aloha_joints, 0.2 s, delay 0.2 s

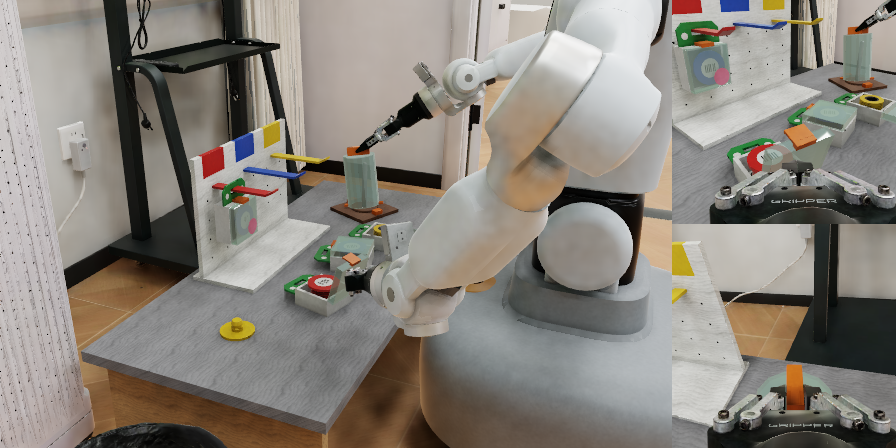R joints -46 16 -17 107 81 -14 12, 544 -298 420, 77 28 -58, 26 -96 -11, 16. L joints 65 -9 29 -105 -49 -30 7, 356 208 354, 61 -70 -36, -75 -66 1, 0. Camera -23 1165 877, 36 -85 -38, -92 -39 0
[1.139, -0.154, 0.504, -1.832, -0.853, -0.516, 0.118, 0.00, -0.800, 0.279, -0.290, 1.875, 1.406, -0.245, 0.202, 0.16]

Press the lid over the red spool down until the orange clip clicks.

[1.078, -0.250, 0.402, -1.810, -0.875, -0.352, 0.181, 0.00, -0.839, 0.270, -0.307, 1.905, 1.353, -0.166, 0.240, 0.02]
